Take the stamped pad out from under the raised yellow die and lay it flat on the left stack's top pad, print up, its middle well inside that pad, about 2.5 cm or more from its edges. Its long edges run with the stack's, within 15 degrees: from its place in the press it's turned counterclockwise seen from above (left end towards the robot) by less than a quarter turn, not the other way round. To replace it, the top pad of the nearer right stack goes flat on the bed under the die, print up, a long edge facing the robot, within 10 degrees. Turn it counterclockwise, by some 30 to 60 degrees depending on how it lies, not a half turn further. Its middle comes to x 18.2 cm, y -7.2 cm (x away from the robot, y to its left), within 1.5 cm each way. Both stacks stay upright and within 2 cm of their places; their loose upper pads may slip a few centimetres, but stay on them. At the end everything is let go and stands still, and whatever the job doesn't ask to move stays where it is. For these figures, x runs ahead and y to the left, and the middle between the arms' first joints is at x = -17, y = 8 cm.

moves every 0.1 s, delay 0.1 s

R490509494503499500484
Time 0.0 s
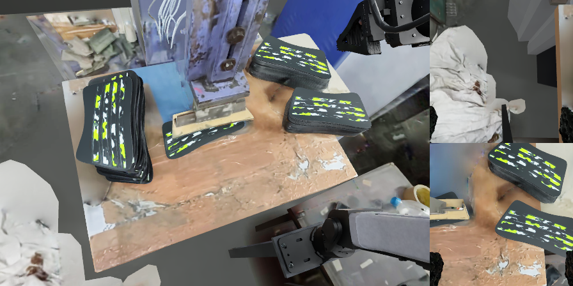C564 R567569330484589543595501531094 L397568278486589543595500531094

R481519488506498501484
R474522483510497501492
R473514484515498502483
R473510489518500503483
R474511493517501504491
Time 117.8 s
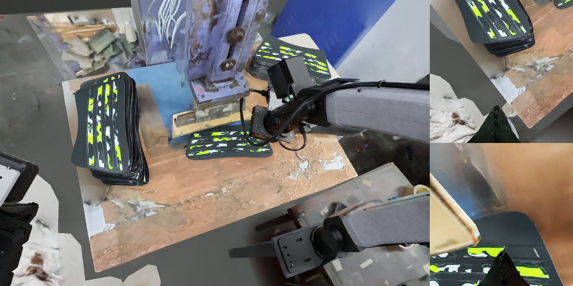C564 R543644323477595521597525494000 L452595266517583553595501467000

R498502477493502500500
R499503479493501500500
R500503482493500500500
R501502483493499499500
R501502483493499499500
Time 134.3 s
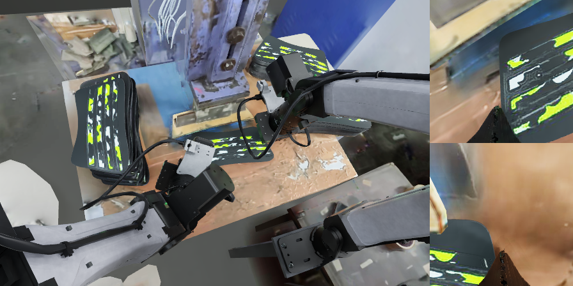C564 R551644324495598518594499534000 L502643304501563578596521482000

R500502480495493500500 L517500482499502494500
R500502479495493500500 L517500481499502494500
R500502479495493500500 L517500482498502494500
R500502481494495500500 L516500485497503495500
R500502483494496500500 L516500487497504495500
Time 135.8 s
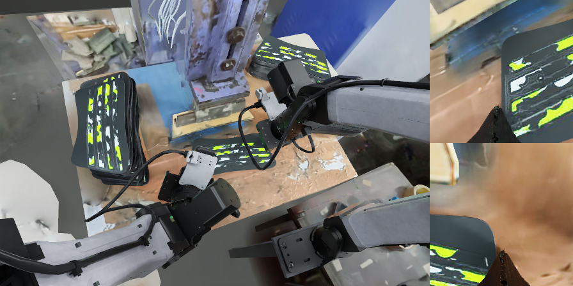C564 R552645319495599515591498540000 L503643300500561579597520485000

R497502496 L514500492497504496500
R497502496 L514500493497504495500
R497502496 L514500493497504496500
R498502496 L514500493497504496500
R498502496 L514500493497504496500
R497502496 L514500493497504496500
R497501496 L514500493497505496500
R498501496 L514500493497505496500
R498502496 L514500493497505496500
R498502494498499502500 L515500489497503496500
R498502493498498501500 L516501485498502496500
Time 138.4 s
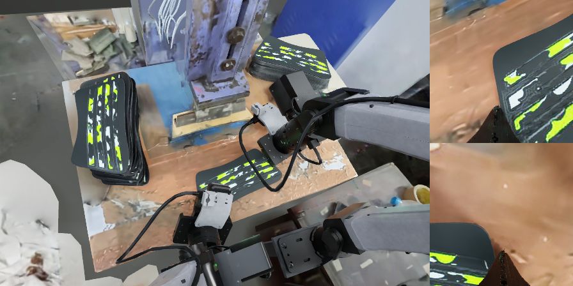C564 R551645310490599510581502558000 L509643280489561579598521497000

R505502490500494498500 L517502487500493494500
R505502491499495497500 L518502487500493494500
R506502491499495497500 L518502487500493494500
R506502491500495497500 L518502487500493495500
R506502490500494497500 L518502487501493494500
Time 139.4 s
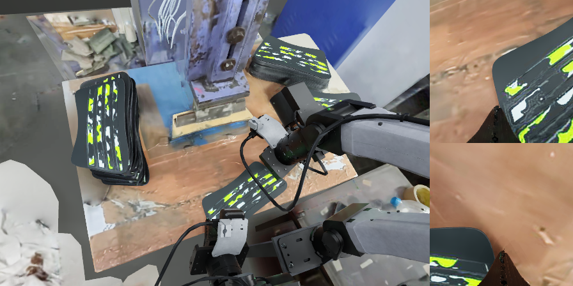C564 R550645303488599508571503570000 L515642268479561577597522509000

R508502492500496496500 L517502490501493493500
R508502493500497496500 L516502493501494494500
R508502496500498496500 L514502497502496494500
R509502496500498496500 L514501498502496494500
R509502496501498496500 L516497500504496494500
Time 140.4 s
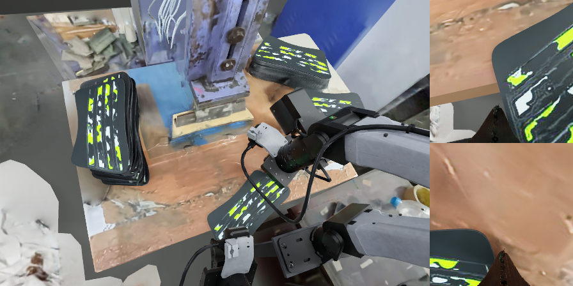C564 R550645299487599506565504576000 L518646259473566571596521517000

R509502501501501496500 L513490511507499496500
R509502501501501496500 L513489512508500496500
R509502501501501496500 L513489512508500496500
R509502502501502496500 L512490512508500496500
R508502502501502496500 L511490511508500496500
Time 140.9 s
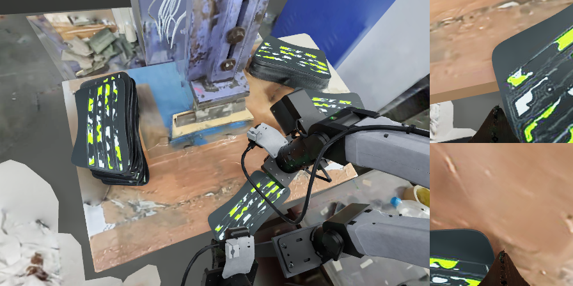C564 R551645299488599506565503576000 L518646259473566570596521518000

R506502501501501497500 L510490510507501496500
R505501500 L509491509507501496500
R504502500 L508491508506501497500
R503502500 L507493507505501497500
R502501499 L506495505504501497500
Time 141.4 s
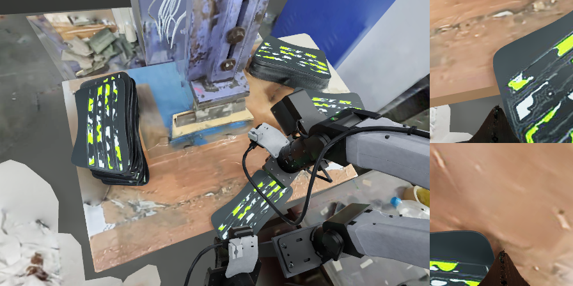C564 R552645300491599508565500576000 L520644260474563573596519518000

R500501499 L504497504503501498500
R500502498 L503498503
R499501498 L503499501
R498501498 L502500501
R498501497 L502500501
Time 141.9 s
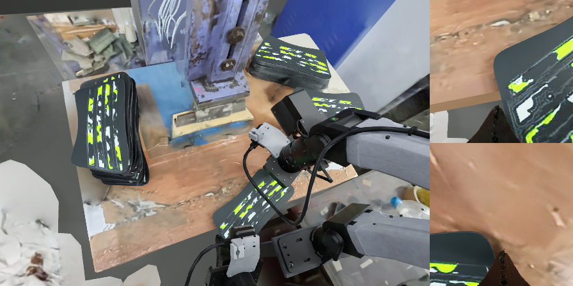C564 R553645300492599509565499576000 L520644261474561575597519518000

R498501497 L502500500
R498502497
R498502497
R498501497
R500500502 L496498497
R502499506 L491496495
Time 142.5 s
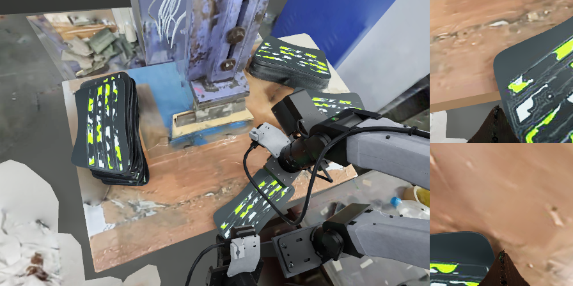C564 R553645300492599509565499576000 L520644261475561575597518518000

R503494509 L488495493501504503514
R502489512 L483492489502508509506
R502475515502499498514 L483488487503512514500
R499461521506498497507 L483486485502515519500
R495460528510499498500 L480490485499513519505
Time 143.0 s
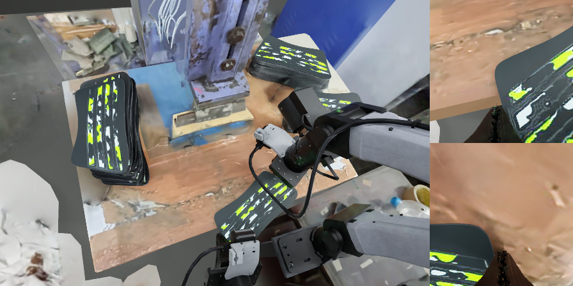C564 R556642298494600499566505575009 L521642261481553583598517511002

R495454534516499496504 L477492486499512522507
R497450534519499493508 L476493486499513523506
R497452534520499493505 L477494486498511522500
R498452537524500490510 L477494484499513523500
R500453536527501486510 L478493485500515525500
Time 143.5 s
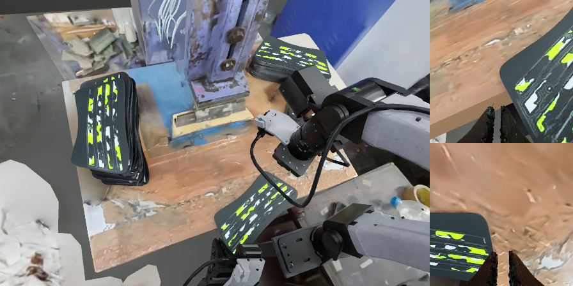C564 R555630302500600507562495578016 L520640259487544589595532499008

R501451538530501484515 L477494484501517527506
R501447542534501484510 L480495484502518528506
R506450543535502484514 L483497485502518528506
R509453542536502484510 L485499486502518528500
R514459541537503485509 L487500488503518528500
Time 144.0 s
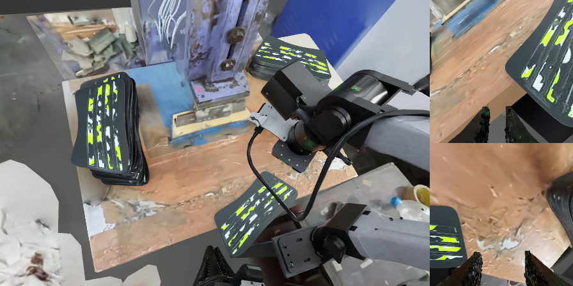C564 R557621306522593528550464579039 L517638255497533594583554484016

R516462541538502486505 L490501488503518528500
R522470538538501486507 L493502488503518528506
R523476538538500486505 L495504487503519527506
R522477539539499486506 L497505487503520527506
R520476540540498487500 L499505487503520527500
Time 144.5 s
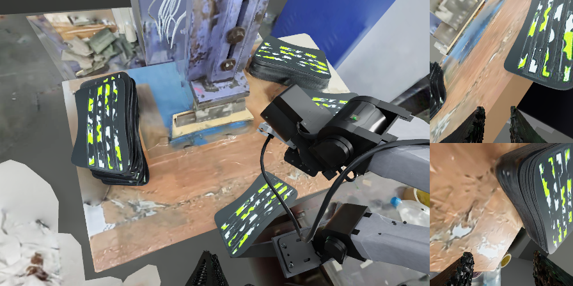C564 R569621310541576551534436569049 L516639252509523597561576476023

R518475542540498488506 L503505487503521526505
R516473541539499490505 L506505487502521524500
R508468539534500494500 L506504489500517518500
R501467538529501499500 L509503490499517516500
R497468537526502503500 L509504490499516515500
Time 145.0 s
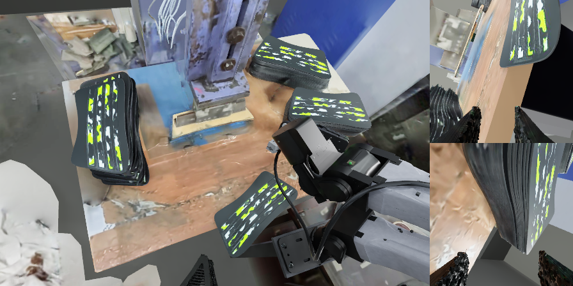C564 R578626315547557568516419557055 L516639250520518596538589475028

R498472534523503504500 L506508489499517516500
R498474531521504505500 L506511489498517515500
R495472528519504505500 L505514489496515513500
R493471525519503506500 L507518489497519517505
R493472522518503506500 L508521489499523522505
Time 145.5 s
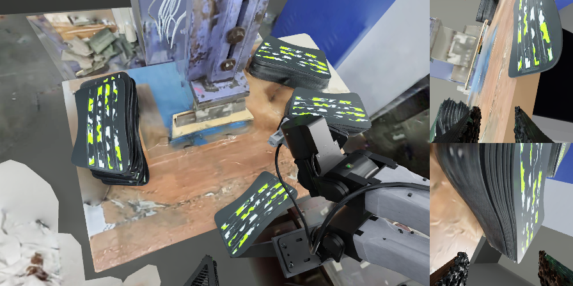C564 R579626319547553571515416553055 L517635250525515596530593478030

R494472520517504506500 L508524491500526526500
R494472519517504506500 L510525492502528528500
R495472519516504506500 L513522493502530527500
R495473518516504505500 L514520495503531527500
R495475516514503505500 L513518493501526521500
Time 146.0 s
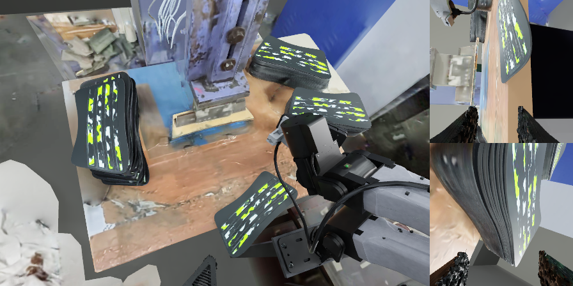C564 R579625320547550573516414549055 L518639251538517591501598481033

R494478514512502505500 L512516490499522515500
R495484510509501504500 L510516487497518511500
R497490506506501503500 L507518487496516510500
R498495503503500502500 L505519488496514509500
R499498501 L504519489496513509500
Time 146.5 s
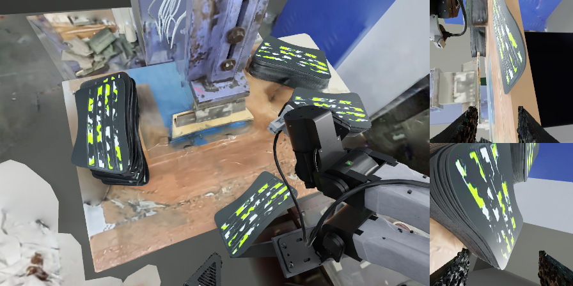C564 R578620324547544576520410540055 L520639250544518588493598483033

L505517490496512507500
L507513491496510505500
L507510492496509503500
R500502499 L506507494497507502500
R500502499 L504506496498504502500
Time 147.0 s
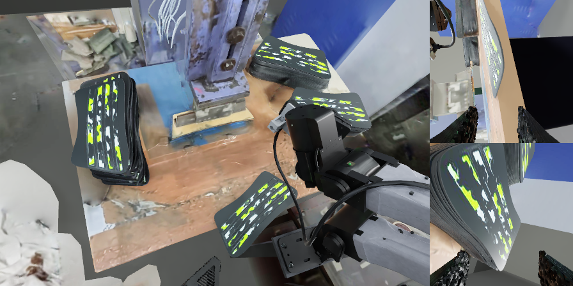C564 R578619324547544577521410538055 L520642248550523583486597481033

R499502499 L502504498
R499502499 L501502499
R499502500
R499502500
R499502499
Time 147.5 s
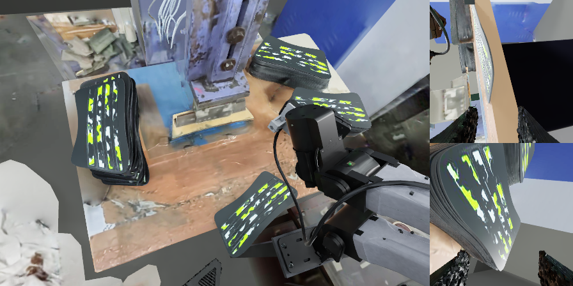C564 R578619324547544577521410538055 L520644248551525582484597481033

L501498500
L501498500
L501498500
L501498500
L501498500
L501498500
R501508502499501500500 L509498513500502498500
R501514504 L517499526500505498500
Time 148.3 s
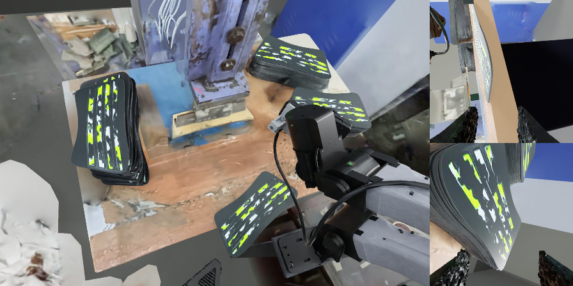C564 R578619324547544577521410539055 L521644248551525582484597481033

R500518506500503501500 L521499531500506499500
R501521506502503501500 L522497526500507499500
R502522506503504502500 L524496515501508499500
R504520506504504503500 L523497511501507499500
R504518505505504503500 L517497506501506500482
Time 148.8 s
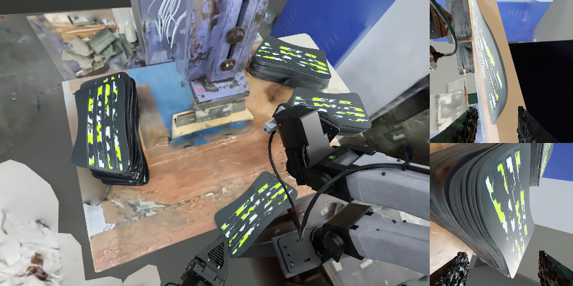C564 R577628326550546573520412542055 L526644260552525582485597480033

R504516505505503503500 L510494504501505500482
R503515504504502502500 L506492501501504501485
R503514504504501502500 L505488499501504501494
R503509502504501502500 L504483499501503501500
R503506499503500501500 L505478500501503499500
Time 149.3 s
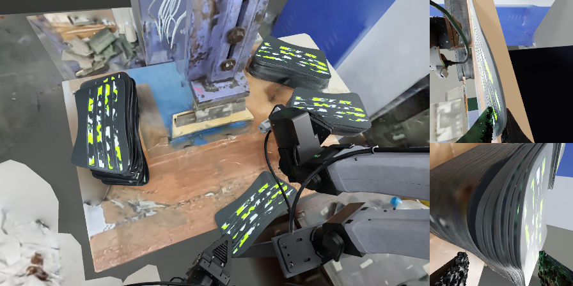C564 R578633328551545573522411540055 L528645261553527581483596480009

R504503498 L505473500501503498500
R504503497 L503474500501503499500
R504503497 L501476500
R504503497 L500478499
R503503498 L499480499501502501491
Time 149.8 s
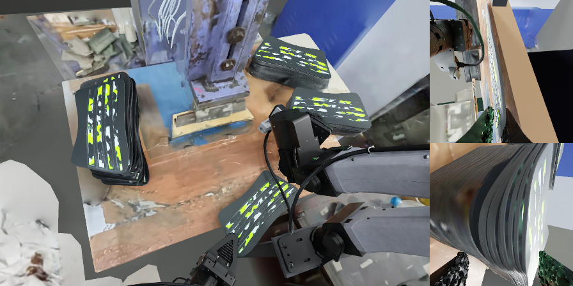C564 R578633329550544574523410538055 L529637261554525580485597480009

R502503498 L498481499501502501491
R501502498 L497479499501502501500
R501501498 L496481499501503503500
L496478499501503503500
L497477499501503502499
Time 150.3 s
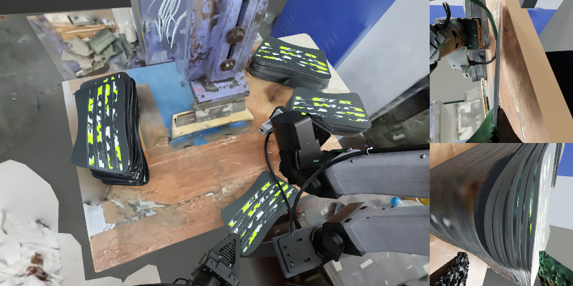C564 R578634328550544574523410538055 L530631261554525580485597480001

L498478499
L498483499
L497485499
L498484500
L499482500
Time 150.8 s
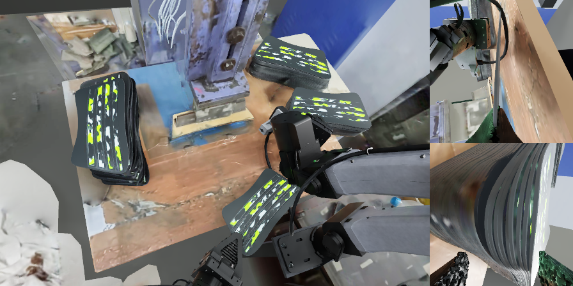C564 R578634328550544574523410538055 L529627261554526580484597480001

L499481500
L500484500
L500486500
L500488500
L501488500
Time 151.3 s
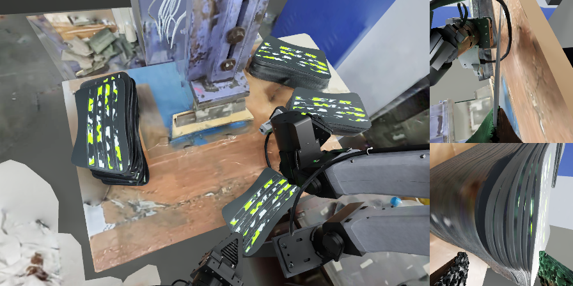C564 R578634328550544574522410538055 L529625261554526580482596480001

L501487500
L501486500501502498499
L501488500
L500493500
hold
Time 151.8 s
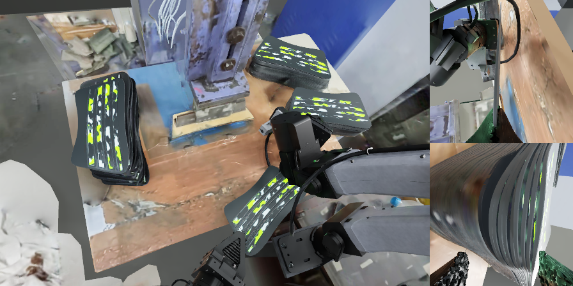C564 R578634328550544574522410539055 L530621261555524580485597481001

L498503500
L498503500
L498502500
hold
hold
